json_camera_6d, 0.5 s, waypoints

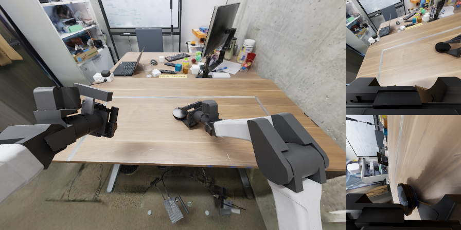R 48 -2 674, -47 -27 84, 21 89 40, 73. L -244 42 451, 2 -18 98, 97 26 3, 55. Camera 532, -1 -69 -73
{"right": {"position": [0.048, -0.002, 0.674], "rotation": [0.856, -0.369, 0.362, 0.213, 0.890, 0.404], "gripper": 0.073}, "left": {"position": [-0.244, 0.042, 0.451], "rotation": [0.259, -0.948, -0.183, 0.966, 0.259, 0.027], "gripper": 0.055}}

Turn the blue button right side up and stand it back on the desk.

{"right": {"position": [0.049, 0.001, 0.682], "rotation": [0.866, -0.365, 0.342, 0.222, 0.893, 0.392], "gripper": 0.018}, "left": {"position": [-0.244, 0.042, 0.451], "rotation": [0.259, -0.948, -0.185, 0.966, 0.259, 0.028], "gripper": 0.056}}
